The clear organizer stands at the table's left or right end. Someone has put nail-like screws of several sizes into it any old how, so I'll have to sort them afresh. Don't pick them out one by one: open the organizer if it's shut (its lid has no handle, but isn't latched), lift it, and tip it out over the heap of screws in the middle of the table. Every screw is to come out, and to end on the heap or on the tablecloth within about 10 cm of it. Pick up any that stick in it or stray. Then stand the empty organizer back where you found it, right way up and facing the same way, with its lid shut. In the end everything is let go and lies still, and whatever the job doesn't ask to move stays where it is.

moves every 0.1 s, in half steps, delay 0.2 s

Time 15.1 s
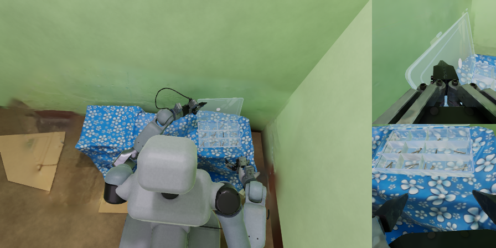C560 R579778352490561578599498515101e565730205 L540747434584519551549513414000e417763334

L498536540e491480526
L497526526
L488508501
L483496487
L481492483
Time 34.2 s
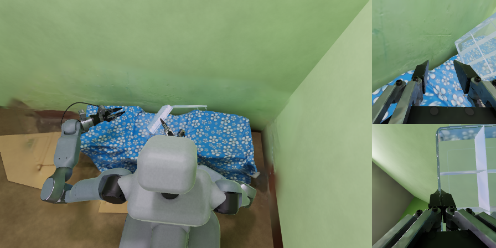C560 R469719385443450566484585551002e586764291 L406753421578525557562482423040e357729290

R510478506488502467498
R510478506490500467498
R512482507492500468498
R514488509490500467498
R514490509490500467498e523472527
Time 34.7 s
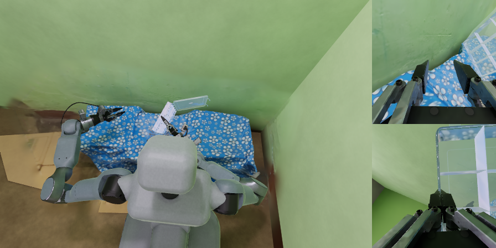C560 R471718388434479572512591539002e597755294 L406753421578525557562482423040e357729290

R518492509490502465498e517476529 L522496507500504498500
R521496511490502465498 L541492514500508500500
R523498511492502468498 L557490515500508500500
R525502513492502468498 L563490515500508500500
R527510511490502465498 L572494510500510500500
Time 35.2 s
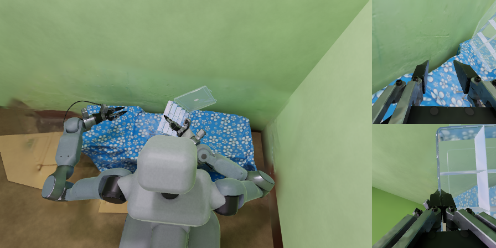C560 R476720391432510573541587527002e602747303 L412752423580524555559482421040e358730293

R531510514490502465498 L574494510500510500500
R533516512490502467498 L576494510502508500500
R535522514492502468498e498478536 L578496510502508500500
R523514511495500480498e495492522 L554498505
R523522511495502482498 L554496505500506500500
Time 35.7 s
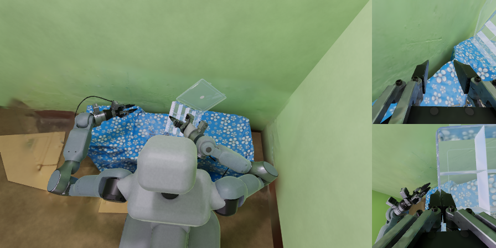C560 R484727393441539571567573516002e604740313 L429751426584525549553483417040e360733300

R532544510491502474498 L566498507
R526540507491502478498 L560498505500506500500
R530540509491502480498 L560498503500508500500
R534550508491500476498 L568498507500506500500e527530527
R536546508491502478498 L564498505e525528523
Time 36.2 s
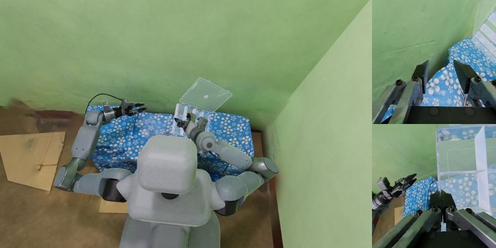C560 R490735395449554568579561511002e604736317 L442751428586525545550483415040e364737305

R538550506491502478498 L566496503502506498500
R540556506491502474498 L568500505502506500500
R542558506491502476498 L568500503500506500500
R538554506491502478498 L564498503500506500500
R544560504489502475498 L566500505502506500500
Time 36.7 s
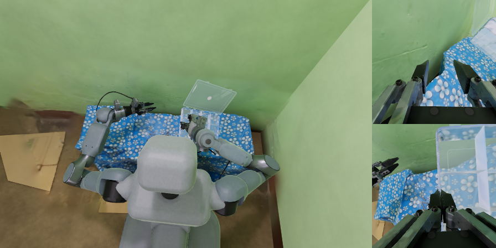C560 R499748396463568563590543506002e605733319 L458752429587525542546483413040e370743312

R546562504489502475498e510478506 L570502505500506500500
R546560502491502478498e512476505 L568502505500506500500
R552560505491502476498 L568500505502506500500
R552562503491502476498 L566502505500506500500
R532538504495502486498 L540500504
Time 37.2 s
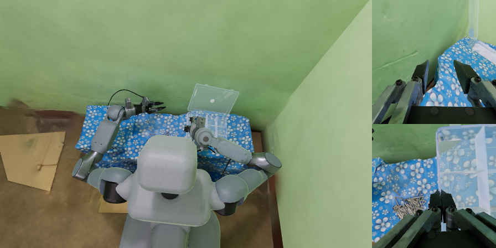C560 R509763396479579557597525502002e607729321 L475752430589525538542484411040e376747319

R532538502495502486498e510476506 L540502506500504500500e511496523
R544550500493502482498e512472509 L552506509e517498529
R556560503491502478498 L568504505500506500500
R536536502495502486498 L542502502
R532534502497502488498 L544504506500504500500
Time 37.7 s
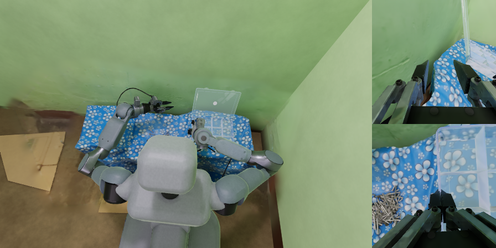C560 R518775396491585552600510501002e608726322 L488753432591525534539484409040e381748326

R538544502495500484498e506480508 L560508509500506500500
R540550498493502484498e505474512 L568506505500508500500
R532538502497502488498 L562508511
R522532503498502492498 L562508511
R518528501498502494498 L560508509
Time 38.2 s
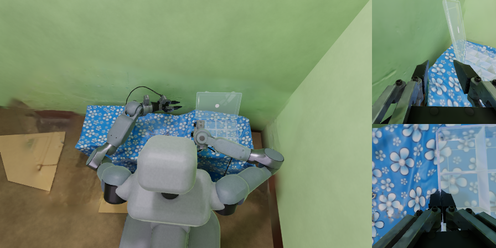C560 R525784396500587548600500500002e609723323 L500754434592525531535485408040e388750332

R512520499e504484508 L536504506e513496517
R506514500e504478510 L528506505e507492516
R508508504 L526506507
R508508502 L530504505
R506506502 L524502505
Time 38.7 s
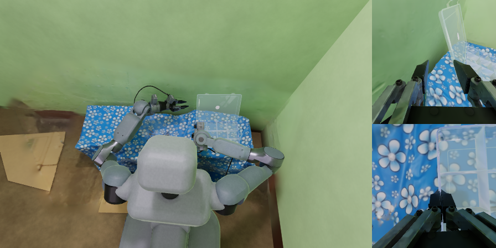C560 R526789396502588548600498500002e609721324 L510756436592526530535484408040e394751337

R506506502 L518504505
R506506502e502482510 L516504505
R506506500e501478512 L516502503
R508502502 L512500503
R508506502 L508500502e494490508
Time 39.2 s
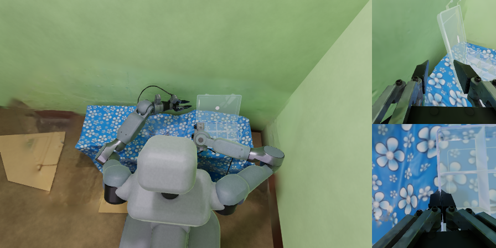C560 R526790396502588548600498500002e609720325 L515757437592526530535484408040e397751339

R506510502 Le490488507
R506510502
R504508500e500490506
R504506500e500490506
R504506498
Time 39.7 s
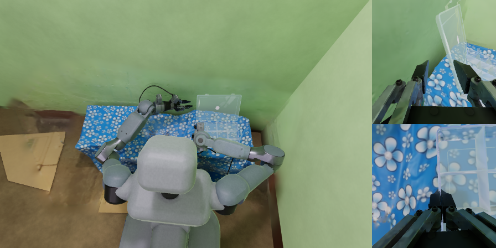C560 R526791396502588548600498499002e609718326 L516757437592526530535484408040e396750340

R504506498
R504506498
R504506498
R504506500
R504506500
R504506498
R504506498
R504506498
R504506498
R504506498
R504506498 L528502501500500498495
R504506498 L558506505498500496495
R504506498 L548506500
R504506498 L532504500500500500494
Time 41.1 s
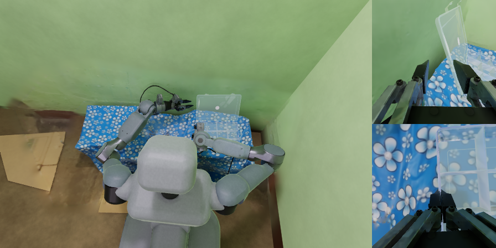C560 R526791396503587548600497499002e609717326 L521757437592524530535483408037e398750341

R504506498e500482508 L532500504500500502494
R504506498e502480510 L531480482512504505491
R504504498 L513462471526506507494
R504504498 L504452456532508508500
R504504498 L505454448530510509500
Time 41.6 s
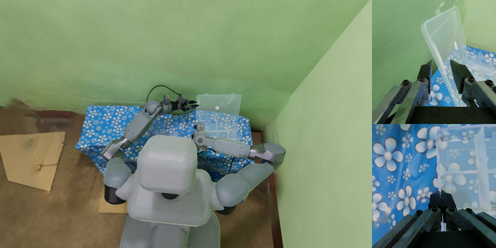C560 R526791396503587548600497499002e609715327 L527755436592524531534492406027e401751343

R504504498 L505458440530510509500
R504504498e500484508 L505458438530508507500
R504504498e500480510 L505464432528510507500
R504504498 L506470428528512507500
R504504498498500498523 L505488442522510507500
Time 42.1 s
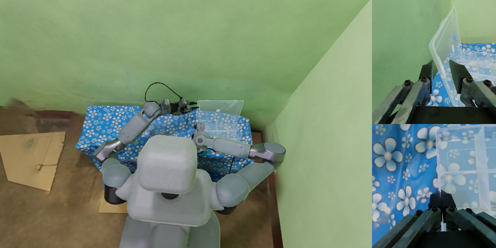C560 R526791396503587548600497499002e609714328 L527745424592524531527519406026e394748340

R504504498498500498523 L504506454516506505500
R500500500500500500519 L504514466512504505500
R496496500500498500506 L503514470510504504500
R497472486e506474502 L503510478508504502500
R497446470e510464498 L503510480506504502500
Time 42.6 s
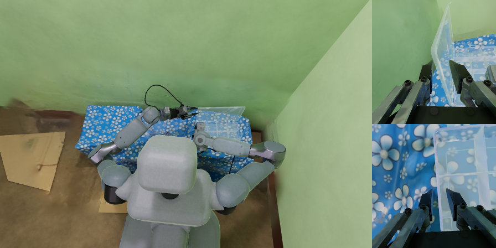C560 R527792396504588548600497499024e610711328 L527745414592524530521534408026e388747336

R498430466 L501512482506504502500
R506448454508490508508 L501514478510504502500
R513466447511480519508 L501518474512504505500
R533486434507480516512 L504524466514506505500
R540492430505482514508 L504526464516506505500
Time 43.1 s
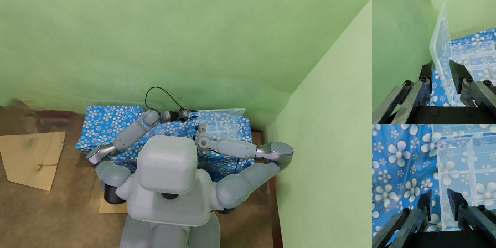C560 R528780387494586551600503507030e616704318 L527748410593523529518542411026e386747334

R535494442503486512505 L504526468512506505500
R539496444504488510508 L504528468514508505500
R543496444505486510507 L502536468520508505500
R543500446504488510505 L501536470516506505500
R543500446504488510507 L503540470516508507500
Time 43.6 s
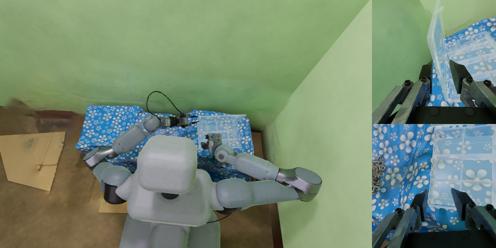C560 R538777374477581554597513522043e627695283 L527754403593523528511556418026e383747331

R547498442504488510506 L503542472522508507500
R549502448502490508500 L501542476518506507500e499512480
R547500450504490508500 L501540476518508507500e501512480
R551496446505488510500 L503536476522508505500
R549500450504490510500e467444434 L501534480518506505500
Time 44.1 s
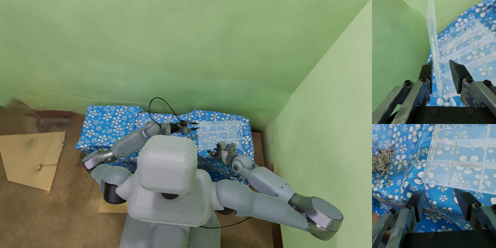C560 R547776361462575554591520535050e624683254 L528763397594523525502570428026e381748327

R531504476e485464477 L501542474520508507500
R516506493 L501546472528510507500
L501556470530512507500
L501558472530512507500
L503554484532512510500
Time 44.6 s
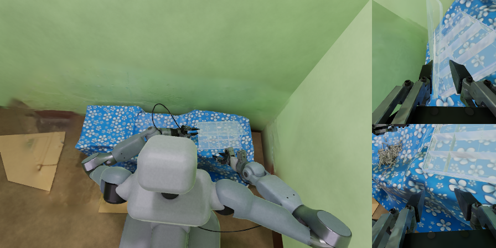C560 R553776355456572554589524540050e619676244 L528772392595522523493585447026e381749324

L504548490532512510500
L504542496528510507500
L500540496524508505500e510514493
L492532498518506503500e504510490
L484524499510504502500
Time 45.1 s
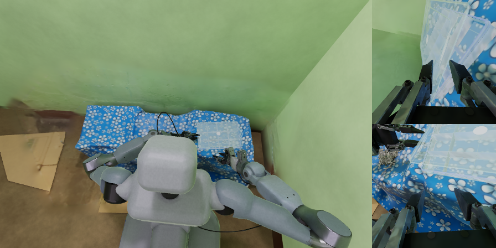C560 R553776355457572554589524540050e619676244 L529783390595523520482595474026e381750323

L478514503506502502500
L478508501
L482504499
L484502499
L488500499
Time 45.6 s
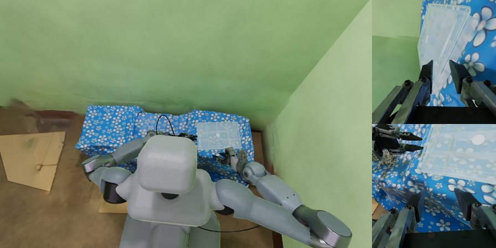C560 R553776355457572554589524540050e619676244 L524787390595523519481596479026e380750322

L488500497
L488500497
L488502499502500500500
L494500500
hold
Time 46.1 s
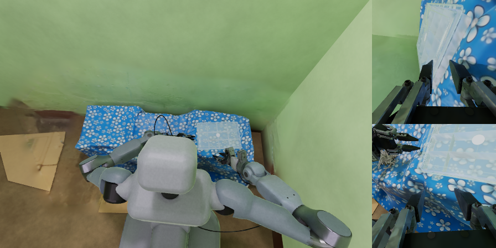C560 R553776355457572554589524540050e619676244 L521787390595523519481596479026e378748321

hold
hold
hold
L466476492500500500529
L433452487500500500529
L419440486502500500537
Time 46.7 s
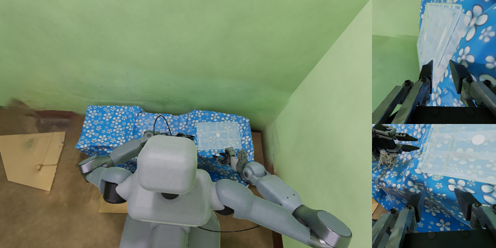C560 R553776355457572554589524540050e619676244 L518786389595523519481596479033e375745319

L423438482502502498521
L457462488500502500512
L488488495
L504496496
hold
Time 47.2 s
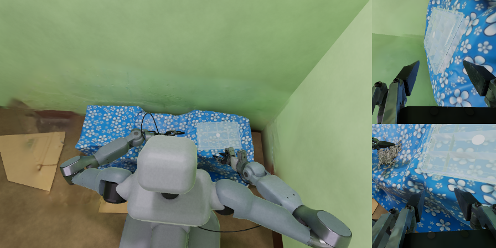C560 R553776355457572554589524540050e619676244 L504775387595523519481596480070e364734314

hold
hold
hold
hold
hold
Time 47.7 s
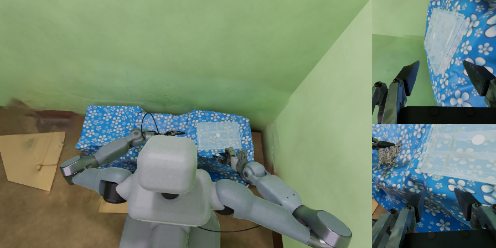C560 R553776355457572554589524540050e619676244 L504775387595523519481596480070e364734314

hold
hold
hold
hold
hold
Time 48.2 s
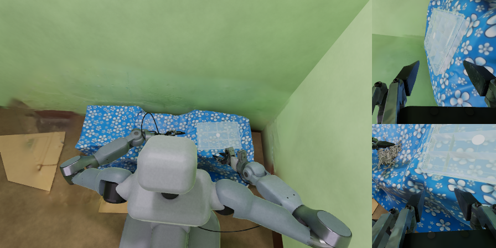C560 R553776355457572554589524540050e619676244 L504775387595523519481596480070e364734314

hold
hold
hold
hold
hold
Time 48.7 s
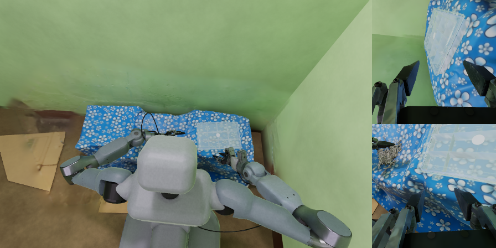C560 R553776355457572554589524540050e619676244 L504775387595523519481596480070e364734314

done
